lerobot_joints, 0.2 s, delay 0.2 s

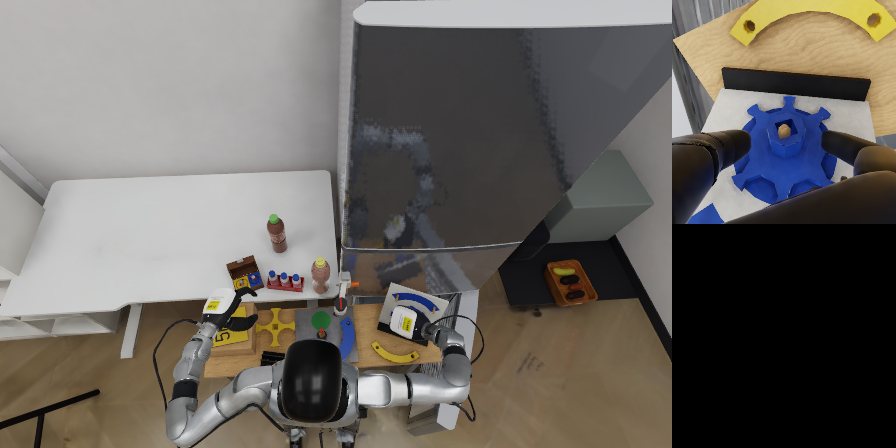R joints -10 -87 46 15 -85 -25 -49, 253 -292 32, 23 -19 -95, 26 96 -13, 57, tips -18 88 193, -20 158 200, -18 100 111, -38 101 108, -57 105 101. L joints 43 56 20 -12 5 -25 -6, 261 217 145, 28 -70 -66, 96 13 27, 53, tips 10 88 195, 11 157 199, 12 102 112, 31 108 109, 50 113 101. Camera -126 -32 1278, 53 0 -85, 4 -100 2
{"right_j1.pos": -10.1, "right_j2.pos": -87.0, "right_j3.pos": 46.4, "right_j4.pos": 15.3, "right_j5.pos": -84.8, "right_j6.pos": -25.0, "right_j7.pos": -48.6, "right_grip.pos": 55, "right_thumb_x.pos": -18.3, "right_thumb_y.pos": 87.9, "right_thumb_z.pos": 193.0, "right_index_x.pos": -20.1, "right_index_y.pos": 157.6, "right_index_z.pos": 199.9, "right_middle_x.pos": -18.3, "right_middle_y.pos": 100.5, "right_middle_z.pos": 110.9, "right_ring_x.pos": -37.6, "right_ring_y.pos": 101.5, "right_ring_z.pos": 107.5, "right_little_x.pos": -56.8, "right_little_y.pos": 105.3, "right_little_z.pos": 101.4, "left_j1.pos": 43.5, "left_j2.pos": 56.5, "left_j3.pos": 20.4, "left_j4.pos": -11.6, "left_j5.pos": 5.0, "left_j6.pos": -25.1, "left_j7.pos": -6.0, "left_grip.pos": 52, "left_thumb_x.pos": 10.2, "left_thumb_y.pos": 87.9, "left_thumb_z.pos": 194.7, "left_index_x.pos": 11.3, "left_index_y.pos": 156.7, "left_index_z.pos": 198.8, "left_middle_x.pos": 12.3, "left_middle_y.pos": 102.1, "left_middle_z.pos": 112.1, "left_ring_x.pos": 31.4, "left_ring_y.pos": 108.0, "left_ring_z.pos": 109.2, "left_little_x.pos": 49.6, "left_little_y.pos": 113.3, "left_little_z.pos": 101.3}

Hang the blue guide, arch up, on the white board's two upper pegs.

{"right_j1.pos": 1.0, "right_j2.pos": -94.1, "right_j3.pos": 44.1, "right_j4.pos": -1.5, "right_j5.pos": -59.2, "right_j6.pos": -20.3, "right_j7.pos": -33.8, "right_grip.pos": 63, "right_thumb_x.pos": -18.3, "right_thumb_y.pos": 88.3, "right_thumb_z.pos": 192.8, "right_index_x.pos": -20.1, "right_index_y.pos": 157.1, "right_index_z.pos": 199.8, "right_middle_x.pos": -18.3, "right_middle_y.pos": 100.5, "right_middle_z.pos": 111.0, "right_ring_x.pos": -37.6, "right_ring_y.pos": 101.5, "right_ring_z.pos": 107.5, "right_little_x.pos": -56.8, "right_little_y.pos": 105.4, "right_little_z.pos": 101.3, "left_j1.pos": 43.5, "left_j2.pos": 56.5, "left_j3.pos": 20.4, "left_j4.pos": -11.6, "left_j5.pos": 5.0, "left_j6.pos": -25.1, "left_j7.pos": -6.0, "left_grip.pos": 58, "left_thumb_x.pos": 10.2, "left_thumb_y.pos": 88.1, "left_thumb_z.pos": 194.6, "left_index_x.pos": 11.3, "left_index_y.pos": 156.2, "left_index_z.pos": 198.7, "left_middle_x.pos": 12.3, "left_middle_y.pos": 102.1, "left_middle_z.pos": 112.1, "left_ring_x.pos": 31.4, "left_ring_y.pos": 108.0, "left_ring_z.pos": 109.2, "left_little_x.pos": 49.6, "left_little_y.pos": 113.3, "left_little_z.pos": 101.2}
